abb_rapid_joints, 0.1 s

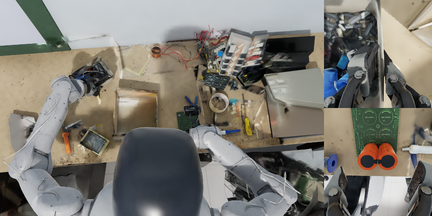R joints -56 -47 38 -120 -54 47 84, 353 -154 102, 31 6 -95, 19 -98 0, 98. L joints 48 -49 -55 -70 54 -36 -43, 547 301 88, 45 -33 -83, -74 -66 -14, 2. Camera 68 -15 1306, 31 1 -95, 7 -100 1
T_ROB_R: MoveAbsJ [-55.9,-46.6,38.2,-119.8,-53.5,46.6,84.3], vmax, fine, tool0;
T_ROB_R: g_MoveTo 97.5;
T_ROB_L: MoveAbsJ [48.3,-49.3,-54.5,-70.2,53.6,-36.3,-42.7], vmax, fine, tool0;
T_ROB_L: g_MoveTo 2.4;

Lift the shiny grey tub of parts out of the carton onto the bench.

T_ROB_R: g_MoveTo 96.0;
T_ROB_L: MoveAbsJ [48.4,-49.6,-54.4,-69.7,54.4,-36.2,-42.0], vmax, fine, tool0;
T_ROB_L: g_MoveTo 0.0;
